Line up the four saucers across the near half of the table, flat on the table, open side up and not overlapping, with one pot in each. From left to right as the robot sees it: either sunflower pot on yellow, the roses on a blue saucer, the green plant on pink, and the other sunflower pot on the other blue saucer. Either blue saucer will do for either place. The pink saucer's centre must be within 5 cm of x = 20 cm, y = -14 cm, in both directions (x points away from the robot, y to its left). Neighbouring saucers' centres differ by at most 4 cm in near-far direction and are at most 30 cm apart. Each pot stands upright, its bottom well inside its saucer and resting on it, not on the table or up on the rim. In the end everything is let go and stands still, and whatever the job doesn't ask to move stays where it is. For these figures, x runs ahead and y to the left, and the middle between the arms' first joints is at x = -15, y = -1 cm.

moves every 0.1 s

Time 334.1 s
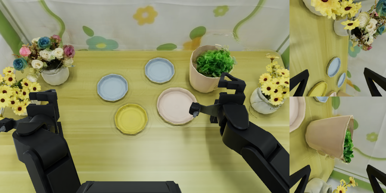C562 R559657344502537593500407537099e613641246 L438656326497562578500422562100e455669237

R489501504499500503500 L502502499499502503500
R476503506498499506500 L504504499499504507500
R463502511497499510492 L506506498498506509490
R458505512496499511492 L506510495496506510490
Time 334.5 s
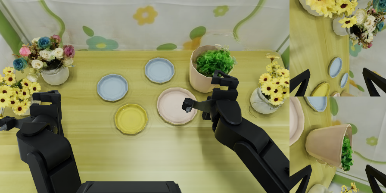C562 R552656347499539592507408539093e609645249 L439656326494562578508422562092e454669236

R457507512495499511500 L505510497496507511494
R471507508496499507500 L505509498497505507500
R472506510496499508494 L505510497497505508493
R468509511494500510494 L506510496496506510493e481500493
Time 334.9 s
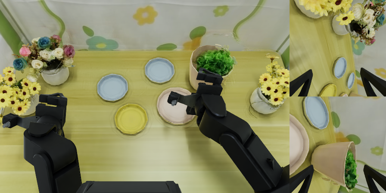C562 R541658350494543590516411544087e600650255 L441657325492563577520425563084e450669234

R461508514494500513500 L508513496495508511500e477500494
R459508515493499516493 L508513497495509514493
R465512517490500516493 L513515496494509515493
R469514519489502517489 L521517496493511515490
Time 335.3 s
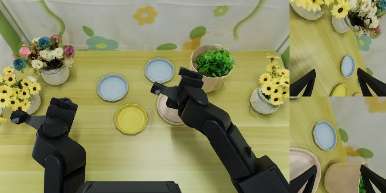C562 R526662355483551584533422553076e588655261 L444660325487565575540434564074e444669233

R472512520489503517494 L523518497493512515494
R476514518488503516490 L527520497492512514489
R478515517487503515493 L529521497492512515493
R479514518486504515488 L534522499492512514489e506500503
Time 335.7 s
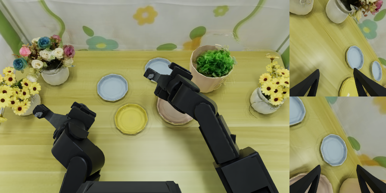C562 R517667361474560576551441563061e577658266 L454664324483567572561449561060e441669235

R479514517486504515493 L536522500492512514493e511501505
R485510512491503509500 L527517499494507507500
R487510510491503507493 L530515499495507506493
R486510509490503508493 L527512501495507508493
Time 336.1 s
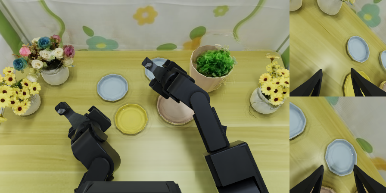C562 R513671365470566569560457568050e570658270 L462669324480569570572463558049e444669236

R482508511491503509500 L532515501494509507500
R486504507494501506500 L521509501497505504500
R489505505494501505492 L516508500497504504493e501499509
R491505506494502505492 L516507500497504504493e500499511
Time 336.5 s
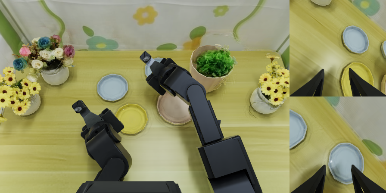C562 R510674368467570564564467569042e565658273 L470672325480571568578470555042e446669238

R488503506495502505500 L517507502497506505500
R487502504496501504500 L511507501497504504500
R490502503496501504500 L510507500498503504500
R491502504496501504500 L510505500498503504500
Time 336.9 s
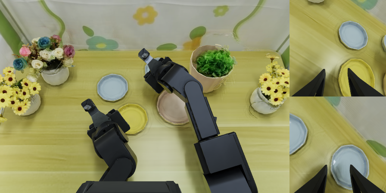C562 R507675369466572561567473570039e563657275 L473674325478571567582476552040e447669241

R491501504497501504500 L513505500498503502500
R490501504497501504500 L514504501498503502500
R490501503497501503500 L512504500498503502500e501499508
R492500502498500502500 L509503500e499499507
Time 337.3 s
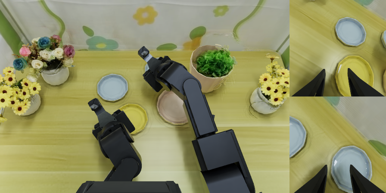C562 R506676370465573559568476569039e561657276 L476674325479572566583478551040e448669242

R492498501e500498504 L505502501
R494498500 L501503500
R496499500 L501503499
R496500500 L501503499
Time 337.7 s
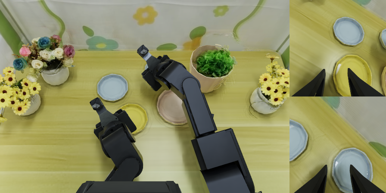C562 R505675371464572559569478569039e561656276 L477674325479572566584478550040e448669243

R497500500 L501503500
L500502500
hold
hold
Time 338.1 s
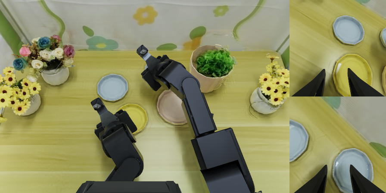C562 R505675371464572559569478569039e561656277 L477675325479572566584479550040e448669243

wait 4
R500505500 L500506500
R499511500 L501511500
R499520498499501500492 L501520498499500500491
R500526497499501499492 L501525497499500500491
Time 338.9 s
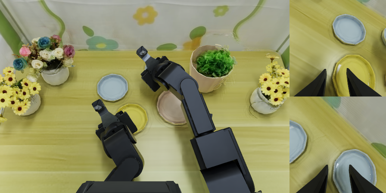C562 R504678372463571560569478569034e561656277 L477679327479571567584478549033e447668243

R500527495498500499494 L500525496498500500494
R500528493 L500524494
R501526493 L500521494
R501525492 L499519495
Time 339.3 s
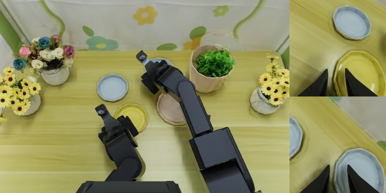C562 R504684372463571560569478569030e561656277 L478686326479571567585478549030e446669241

R501519492498500499486 L498513495498499500486
R501514493498500499486 L498508496498499499486
R501509494499500500493 L499506496498499499493
R501508494 L499505495
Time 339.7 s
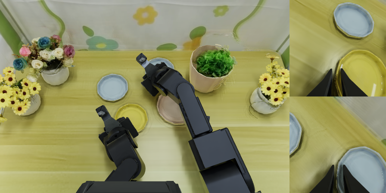C562 R504686372463571559569479569015e561656276 L478687326479571567585479549015e446669240

R501508494 L499505496
R501508494 L499505496
R501507495499500499494 L499505496499499499494
R501505496499500499494 L499505496499499499494
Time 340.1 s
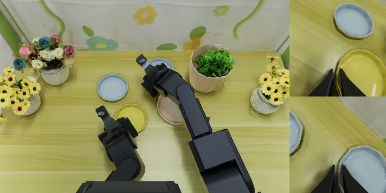C562 R504687371463572559569479569011e561657276 L477687326479570568585479549011e446669240

R501505497 L500505496
R501504497 L501504497
R501504497 L501504497
R501504497 L501504497
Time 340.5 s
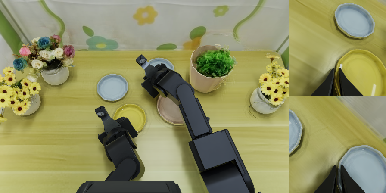C562 R504687371463572559569478569008e561657276 L477687326479571568585479549009e446669240

R500504497499500500492 L500504497498500500491
R500503498499500500492 L500504497498500500491
R500504498 L501504497499500500493
R500504498 L501504498499500500493
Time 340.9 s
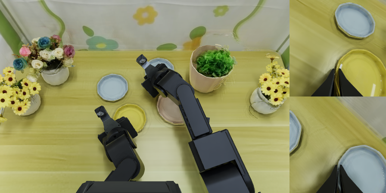C562 R504687371464572560569478569004e561657276 L477687326479571567584478549008e446669240

R500503498 L501504497499500500493
R500499498 L501500497
R500495498 L501495498
R500487499 L501487498
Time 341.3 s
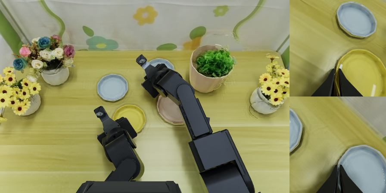C562 R504687370464573558569478569004e561657276 L477687325479573565584479551008e446669240

R499479500e505497503 L502479501
R498472503e506496505 L504473505503502500493
R500465507504500501497 L503467508505502500493
R501467511506500502497 L501470510506501500493
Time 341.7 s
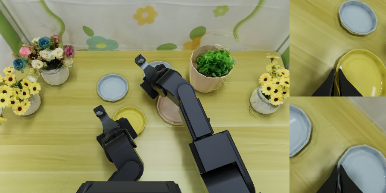C562 R503685367464576554569482571004e561657275 L477684323478576562584482551008e446669241

R501471513507500502497 L502478511506501500493
R502477512506501501497 L502483509505501500493
R503477512506501501497 L502485509505501500493
R502477512506500501497 L502484509506501500493
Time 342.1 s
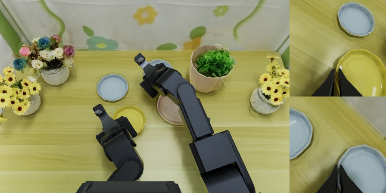C562 R503683367464575555569481570004e561657275 L477682323478575562584481551008e447669241

R502478512505500501497 L502484509506501500493
R503483510504500501497 L502488506504501500493
R501485509504500501497 L501493503
R500489506 L500496502
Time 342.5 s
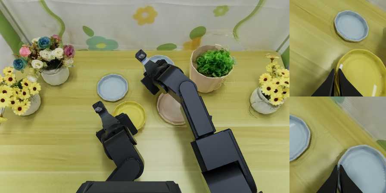C562 R504679369463573558569479570004e562656276 L477679325479573565584480550008e447668243

R500495503 L500498501
hold
hold
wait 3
R502499489500504500497 L489500498500498500493
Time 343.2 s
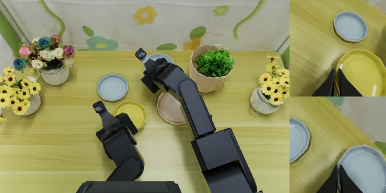C562 R504678370464573559570479569004e562657275 L477679325479572566584479550008e446668243

R503498477500507500497 L479500495500495500493
R500498462500508501497 L469502493500492500493
R499503455498510501497 L465504490499491500493
R497498456500510502497 L463506488498491500493e492502477
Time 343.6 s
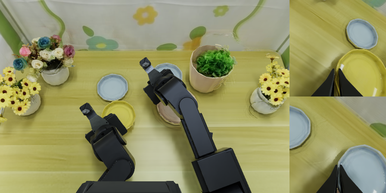C562 R509678359475574563578477558004e562662265 L467678323473572564580479556008e442668241

R490492471501505503497 L474504491499494500493e499502480
R496493472501506503497e496509475 L475504491499493499493
R506496469500509502497e500508470 L473503491499492499493
R508498458500508501497 L464503489499490500493
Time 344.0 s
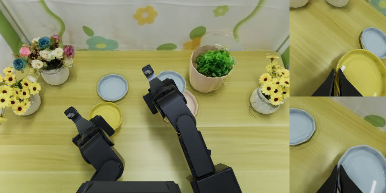C562 R511674349481572567585478548004e560665255 L457678321468572562574479563008e440669235

R505505468499505500497 L474505490499494500493e497500483
R512504477499504500497 L475505491499494500493e500500482
R524501482500507500497 L472506488498492498493
R533502477500508500497 L467505488499490498493
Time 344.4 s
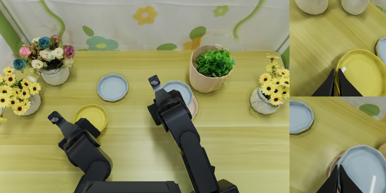C562 R516674341485571568589479541004e562667246 L447679318462571559569479570008e438669231

R525508479498506499497e514501476 L477504491499494499493
R525507485499505500497 L474504491499494500493e500500485
R529504488500504500497 L471504490499492499493e502500484
R536506484499506500497 L465506485498489498493
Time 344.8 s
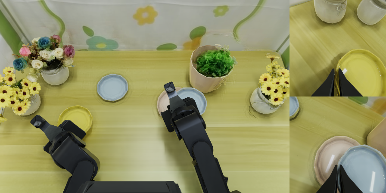C562 R527676337490572569591479535004e568667239 L436679316457571555562479575008e435668227

R528508486499505499497 L481505490499494498493
R525507487499504500497 L478504491499494499493
R528505487499505501497 L470505489499492500493e499499487
R540507484499507500497 L462505487499491500493e499499486
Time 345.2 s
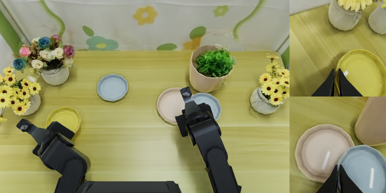C562 R539677333495572570593479529004e574666233 L426679314453571552555478580008e434668225

R528508486499504499497 L475506488498493499493
R525507487499504499497 L478504489499494499493
R528506487499505501497 L472504490499492499493
R539507483499506500497 L462503487499490501493
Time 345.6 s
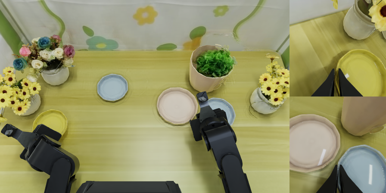C562 R550678330498571570595479523004e579664227 L417680311449572547548478585008e433668223

R529508486498505499497 L473503490499494501493e501499492
R523508487498504499497 L480507491498495500493e505500491
R519508490499503501497 L483512489498494498493
R524510487499504500497 L486514490498495498493
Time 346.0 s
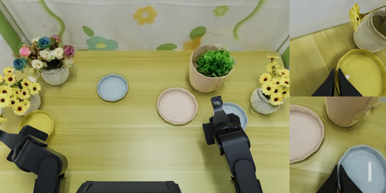C562 R559679328502571570596479519004e583662222 L409679310445570545543477587007e431667222

R522511487498504499497 L487513490498495499493
R515511489498503500497 L489513490497496499493
R509513492 L493515491497497499493
R506516492497501499497 L496516493497498499493
